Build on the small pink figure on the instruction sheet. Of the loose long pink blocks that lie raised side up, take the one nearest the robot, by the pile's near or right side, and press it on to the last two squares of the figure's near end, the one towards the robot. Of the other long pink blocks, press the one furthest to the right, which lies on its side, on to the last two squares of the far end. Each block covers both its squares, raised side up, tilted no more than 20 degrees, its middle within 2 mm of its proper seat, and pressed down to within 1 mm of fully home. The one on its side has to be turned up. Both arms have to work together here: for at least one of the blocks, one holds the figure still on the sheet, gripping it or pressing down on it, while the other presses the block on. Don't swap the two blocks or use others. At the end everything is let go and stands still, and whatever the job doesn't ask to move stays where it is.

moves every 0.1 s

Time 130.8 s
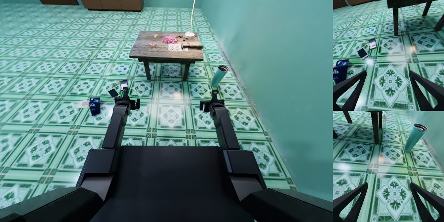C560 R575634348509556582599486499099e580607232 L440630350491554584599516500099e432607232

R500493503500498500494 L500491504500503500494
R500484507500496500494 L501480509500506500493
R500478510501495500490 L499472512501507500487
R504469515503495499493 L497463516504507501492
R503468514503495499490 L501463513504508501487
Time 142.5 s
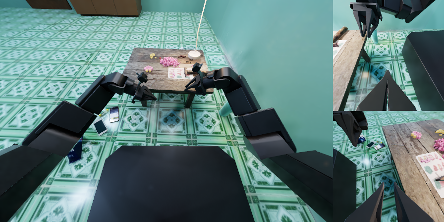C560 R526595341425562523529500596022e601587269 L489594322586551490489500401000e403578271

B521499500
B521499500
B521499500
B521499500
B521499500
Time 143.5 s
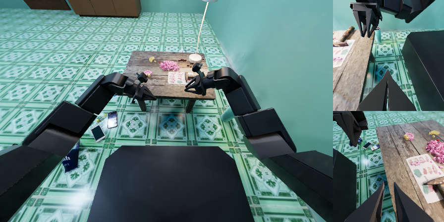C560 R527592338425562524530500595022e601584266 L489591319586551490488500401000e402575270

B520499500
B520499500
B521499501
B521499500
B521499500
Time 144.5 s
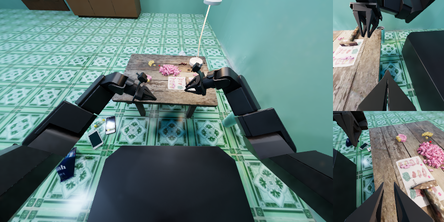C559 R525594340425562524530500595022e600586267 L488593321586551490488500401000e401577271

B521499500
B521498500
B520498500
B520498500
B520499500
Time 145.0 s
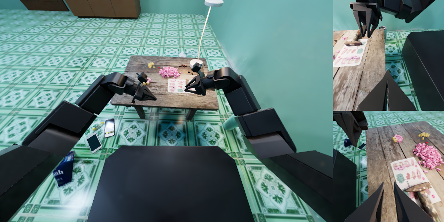C560 R527593338425562523530500596022e602585266 L490592319586551490488500401000e404576269

B521499500
B521499500
B521499500
B521499500
B521499500
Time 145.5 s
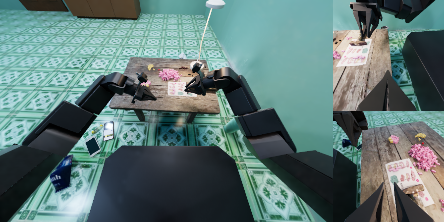C560 R528594337425562524530500596022e602586265 L491593318586551490488500401000e404577268

B521499500
B521499500
B521499500
B521499500
B521499500
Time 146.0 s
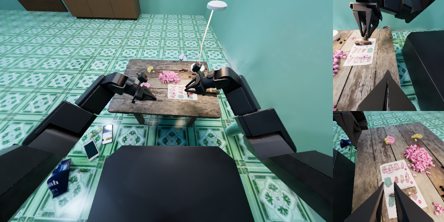C559 R527592337425562524530500595022e601584265 L489591318586551490488500401000e403575269

B520498500
B520498500
B520498500
B521499500
B521499500
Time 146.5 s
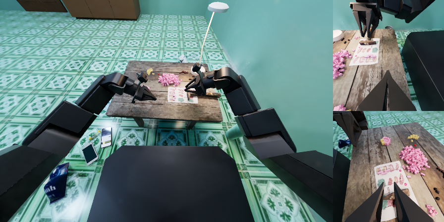C560 R525594340425562523529500596022e600586268 L488593321586551490489500401000e402577270

B521499500
B521499500
B521499500
B521499500
B521499500
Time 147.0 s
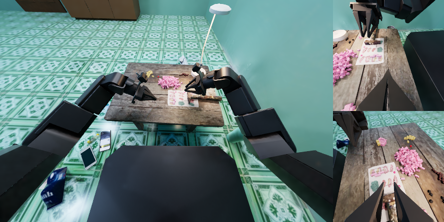C560 R524596337425562523529500596022e599588265 L487595318586551490489500401000e401579268

B521499500
B521499500
B521499500
B521499500
B520499500
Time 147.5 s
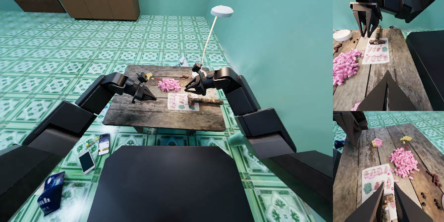C559 R525594340425562523529500596022e600585268 L488592321586551490489500401000e402577270

B520498500
B520498500
B516498500
B511499500
B506499500
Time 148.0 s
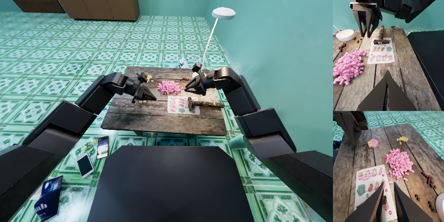C559 R527589342425562524530500595022e601581269 L489587323586551490488500401000e403572273

hold
hold
hold
R498506502 L510505501
R495511503500500498500 L520511503500501500500
R493516505499500497500 L529512504
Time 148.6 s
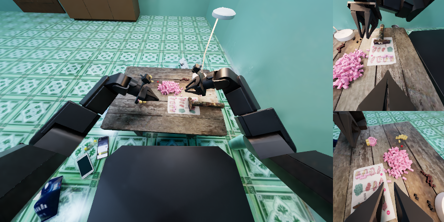C559 R527591342427563525531499595022e600581269 L494590323585551489487501401000e406574274

R490516504498500498500 L529513505499502499500
R490510502 L516508503
R491507502 L513507504
R492508503500500499500 L514508503
R491509503 L517508503499501499500e512502507
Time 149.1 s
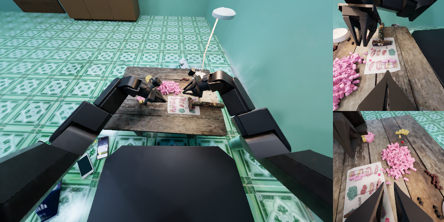C559 R525596344428565524531499595022e598582270 L502595324585551487485500401000e414578277

R491505501499499499500 L513502502e506499507
R494504501 L506506502
R494503502 L507504504
R494504503 L509504503
R493504502 L510502502
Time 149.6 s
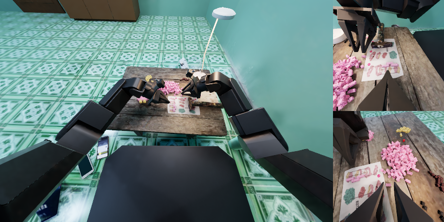C559 R524599344429566523531500595022e597582271 L506597325585551486484499401000e417578279

R493503502500500499500 L509502503e504497506
R493503502 L508503503e503496507
R493502501 L506504502500502501500
R494502501 L503502502
R496501501 L503500502
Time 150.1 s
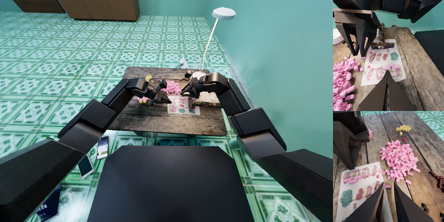C559 R523600344430567524531499595022e596583271 L508598325585550485484499401000e418578280

R495500501 L503499501
R495500500 L503499501
R495500500 L503499501
R496499501 L503499501
R498499501 L502499501
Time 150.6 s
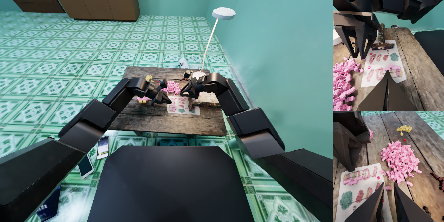C559 R522600344430567523531499595022e595583271 L509598325585550485483499401000e418578281

hold
hold
hold
R499503500
R498506500
R497508499499501500500
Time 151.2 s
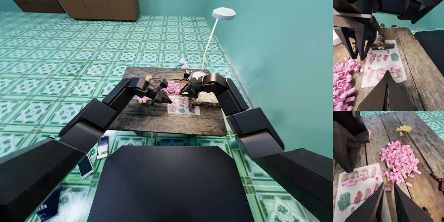C559 R522601345430567524531499595022e595583271 L509598325585550485483499401000e419578281

R498506498
R498506497
R499509497
R499509497
R500510496
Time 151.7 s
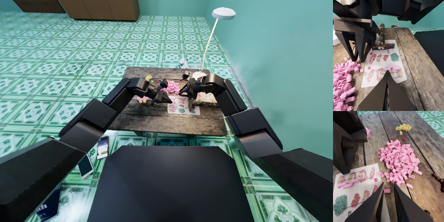C559 R521602346430567525532498595022e594583271 L509598325585550485483499401000e419578281

R500510496
R500512496
R500512496
R500500500500500500500
R500500500
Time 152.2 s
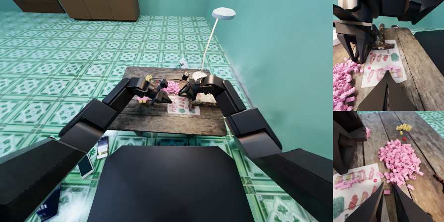C559 R520604346430566525532497595022e593584271 L509598325585550485483499401000e419578281

R500499500
hold
hold
R501499498
R502497497
R502498496
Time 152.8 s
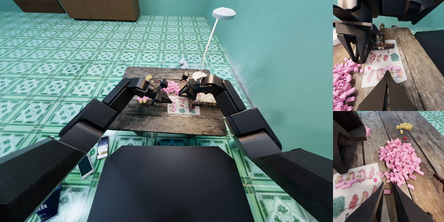C559 R521604346430567525532498595022e593584271 L509598325585550485483499401000e419578281

R503499496
R502501496
R502502496
R502501497
R503501497
R502501497
R502502497
R502501497
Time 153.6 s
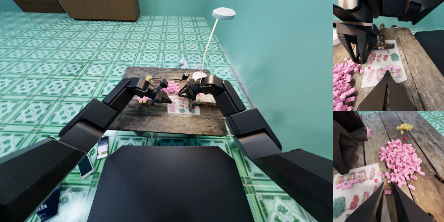C559 R520604345429566525532498595022e593584271 L509598325585550485483499401000e419578281

R502502497
R501501498
R501501498
R501501498
R501501499
hold
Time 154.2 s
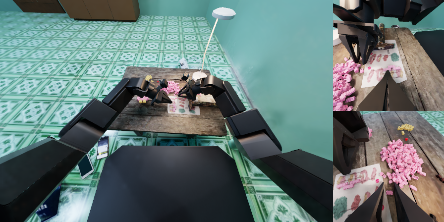C559 R520604345429566524531498595022e593584271 L509598325585550485483499401000e419578281

hold
R501500500500500500486
R501500500500500500486
R500498502500500500493
R499497503
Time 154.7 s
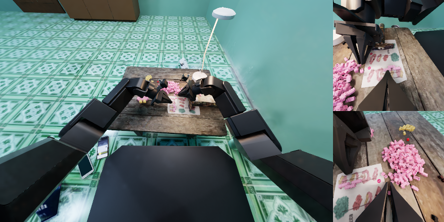C559 R519604344429566524530498595006e593584270 L509598325585550485483499401000e419578281

R498497504
R496497504
R496498504
R498499505
R500499505501501500516
R500499504500501500516
R500499503500500500510
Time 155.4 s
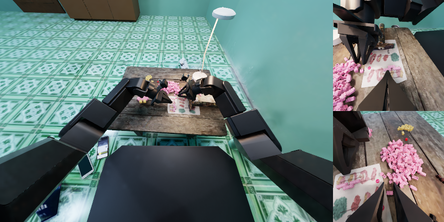C559 R520604345429566525531498595021e593584270 L509598325585550485483499401000e419578281

R499499502
R499499502
R500499503
R500499503
R500500502
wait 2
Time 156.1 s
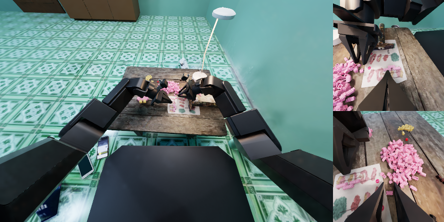C559 R520604345429566525531498595023e593584271 L509598325585550485483499401000e419578281

hold
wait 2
R501497500499501497500
R502494500498501495500
R500500500500500500500
R500500500500500500500
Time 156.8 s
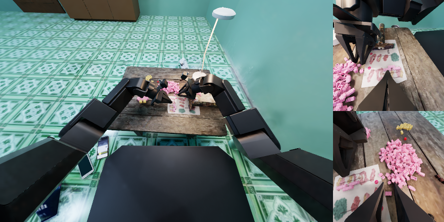C559 R520604346431568524533499594023e593584271 L509598325585550485483499401000e419578281

R504502499
R501498499
R499498498
R499498498
R499495498
R499490498
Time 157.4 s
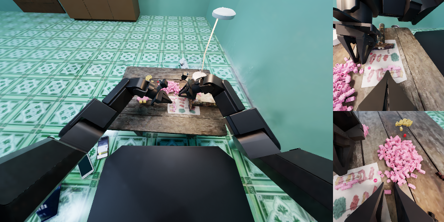C559 R521604346432570524534501594023e593584271 L509598325585550485483499401000e419578281

R500489497500498494500
R501489496499498488500
R500489496499497486500
R500488496499496487500
R499491498500497491500e511481516
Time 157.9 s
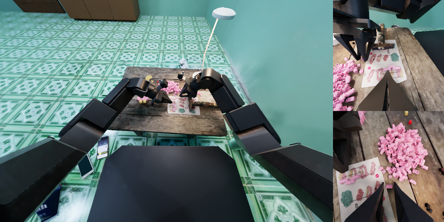C559 R522603344447583517533502594023e593581276 L509598325585550485483499401000e419578281

R497494500502498496500e514481513
R502498498502497496500
R501497498
R497494498
R498494499
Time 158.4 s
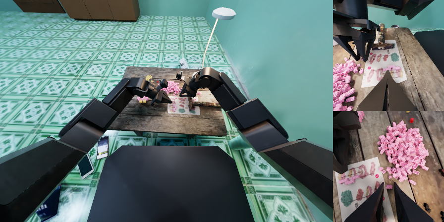C559 R522604344450585516532501595023e596576279 L509598325585550485483499401000e419578281

R498494499
R498494499
R498494500
R499496500
hold
hold
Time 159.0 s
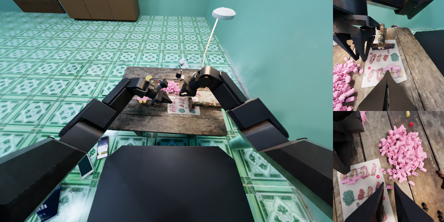C559 R522602344450585517531500595023e596576279 L509598325585550485483499401000e419578281

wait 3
R501503499
R501505499
R502507499
R501509499e508493502
R502511499e509492502
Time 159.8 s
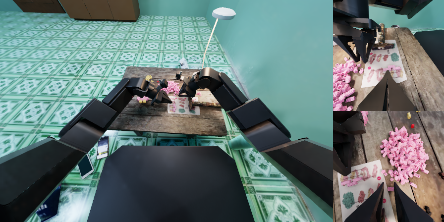C559 R521604343448584517530500595023e597575279 L509598325585550485483499401000e419578281

R505510500
R500500500500500500500
R500500500
R501501501
R502502501
R502500501499502499507
R502499502499503498507
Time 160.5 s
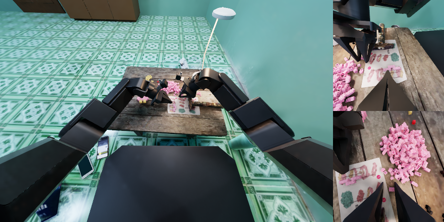C559 R522604343450585517531500595027e598574280 L509598325585550485483499401000e419578281

R503499503500502499505
R503499505
R504500505e507489506
R505502506e507489506
R507505504
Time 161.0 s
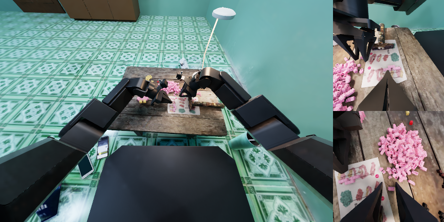C559 R522603344450585518532499595029e600571281 L509598325585550485483499401000e419578281

R502507502
R501509501
R501509501
R501507501
R501506501
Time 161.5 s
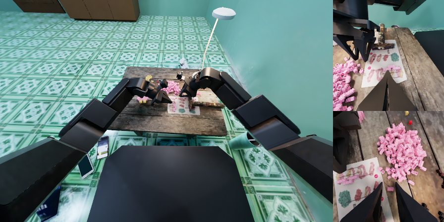C559 R523604345449584518532499595029e600571281 L509598325585550485483499401000e419578281

R501506501
R501506501
R501506500
R501505500
R500503499
R501503499
R501503499
R501503499
R501503499
R501503499
R501502499
hold
R500501500
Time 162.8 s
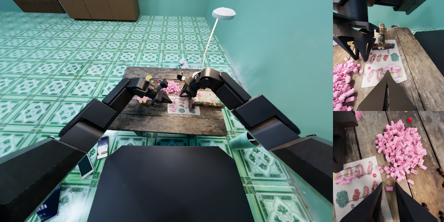C559 R523605345450585518532499595029e600571281 L509598325585550485483499401000e419578281

R500500499499500500479
R500501499499501500479
R501501500499501500488
hold
hold
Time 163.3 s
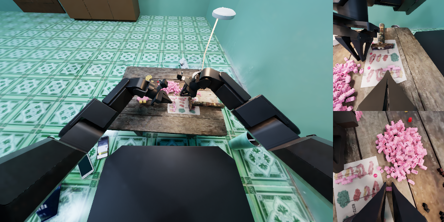C559 R523605345450585518533499595012e600571281 L509598325585550485483499401000e419578281

hold
R501495500500500500506
R500490500
R496487496500497500500
R490484493502493501500e504488509
R484485489503488501500e503486511
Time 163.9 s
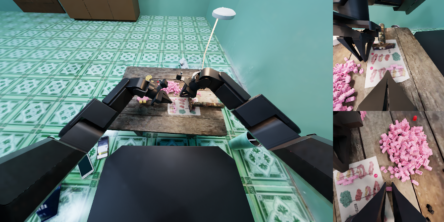C559 R522605343450585514531503595012e600571282 L509598325585550485483499401000e419578281

R484487485503486500500
R485487488503489501500
R485487491503490501500
R486488492503490501500
R488488494503491501500e500487511
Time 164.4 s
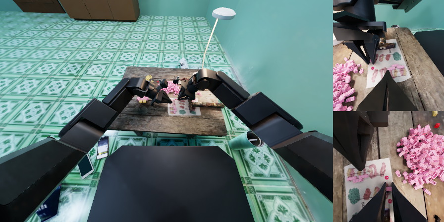C559 R518604336450586505513502599012e600568284 L509598325585550485483499401000e419578281

R487488495502492502500e500487511
R491489497503493501500
R493492500503497501500
R495495501503498501500
R495497500502498501500
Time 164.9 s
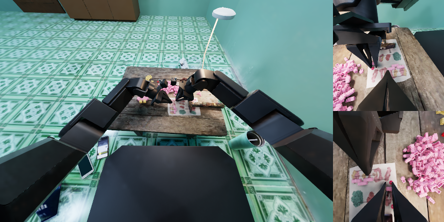C559 R516604334449586503507501600012e600566286 L509598325585550485483499401000e419578281

R496496500
R497496501
R497495502
R497495501
R497495501
R497495501
R497495501
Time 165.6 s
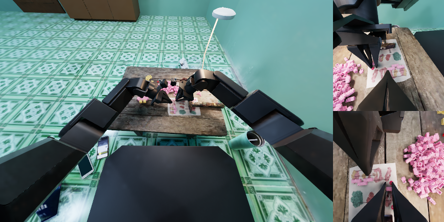C559 R516604334448586503507501600012e600566286 L509598325585550485483499401000e419578281

R497495501
R497496501
R498496501
R498497501
R499497501
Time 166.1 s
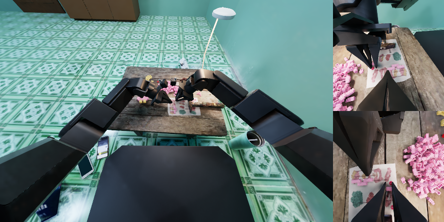C559 R515604335448586503506500600012e600566287 L509598325585550485483499401000e419578281

R499498500
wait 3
R499500500
R499502500
R500503500
R501505500
R502505500
R502504500
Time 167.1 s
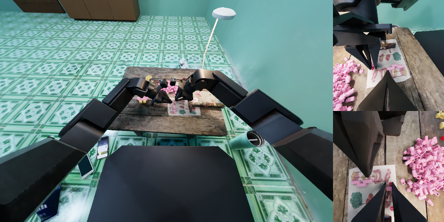C559 R515604335448585504506499600012e600566287 L509598325585550485483499401000e419578281

R501504499
R501504499
R501503500
R501502500
R501502500
R501502500
R501502500
R501502499
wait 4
R500500500500500500515
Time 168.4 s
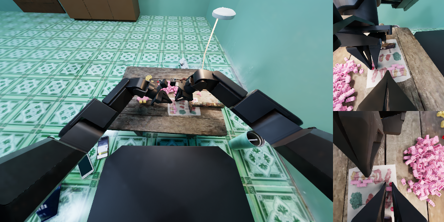C559 R515604335448585503506500600014e599566287 L509598325585550485483499401000e419578281

R500500500500500500515
R500500500500500500510
hold
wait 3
R500494501
R501489501
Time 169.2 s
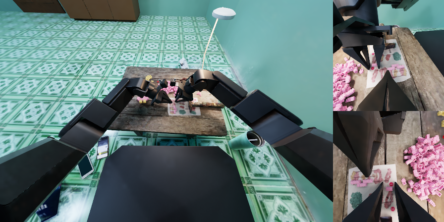C559 R515604334448586503506500600026e600567286 L509598325585550485483499401000e419578281

R500489501501500507500
R499491502502500514500
R501495502502501516500
R506501502501502515500
R508502504500503515500
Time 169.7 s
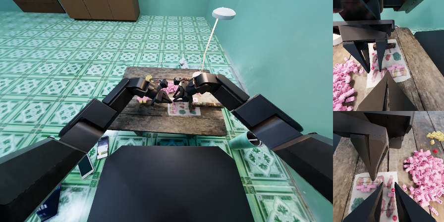C559 R511601333428570504504499600026e601570282 L509598325585550485483499401000e419578281

R508501505500503515500
R508503505500502508500
R508505504
R506501504
R505498504
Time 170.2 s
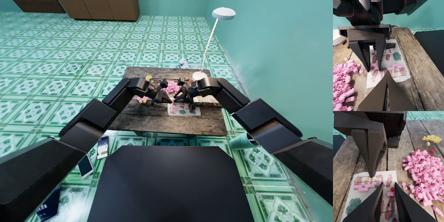C559 R512603334422562504506500600026e602572279 L509598325585550485483499401000e419578281

R504499503
R505499503
R504499503
R503499502
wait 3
R502500500
R504501500
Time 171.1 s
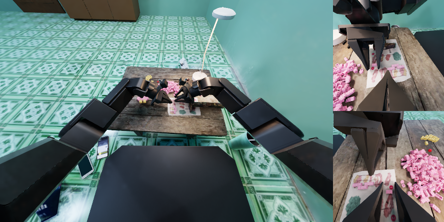C559 R514603335422562505506499600026e602572279 L509598325585550485483499401000e419578281

R503504500
R502506501
R500505500
R499503499
R498502498
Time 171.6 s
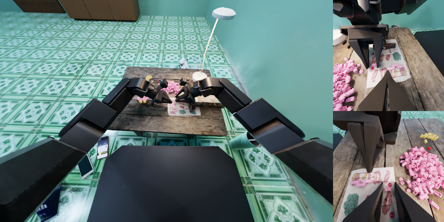C559 R515604335422562506507499600026e603572279 L509598325585550485483499401000e419578281

R498502498
R498502498
R498502498
R498501498
R498501498
R499501498
R499501499
R499501499
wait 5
R499500499
R498498499
R498499498
R498499498
R498500498
R498501498
R499501499
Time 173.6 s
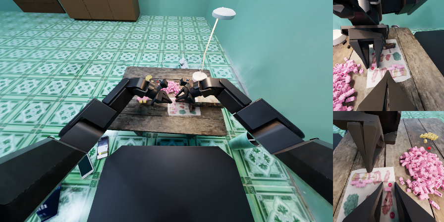C559 R515604335422562506507499600026e603572278 L509598325585550485483499401000e419578281

R499501498
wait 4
R499501498
R499501498
R499497498
R499493498
R499492498500496498500
